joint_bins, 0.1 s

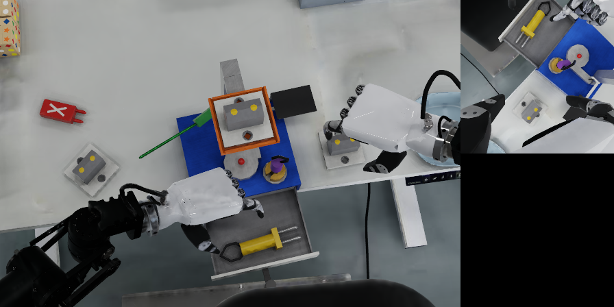R joints 89 -57 -23 99 -91 -11 15, 371 -151 244, -15 35 -93, 64 75 18, 63, tips -14 104 193, -14 190 200, -26 128 150, -48 134 144, -69 139 137. L joints -30 26 -29 -88 124 -7 -20, 283 11 110, -51 -53 -68, 55 -81 21, 83, tips 56 104 193, 57 206 200, 60 135 146, 80 139 136, 101 145 128. Camera 95 35 1181, 29 -1 -96, -5 -100 0

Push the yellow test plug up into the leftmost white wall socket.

125 129 127 125 132 128 128 184 128 128 128 128 128 128 128 128 128 128 128 128 128 128 128 125 126 130 128 131 126 128 228 128 128 128 128 128 128 128 128 128 128 128 128 128 128 128
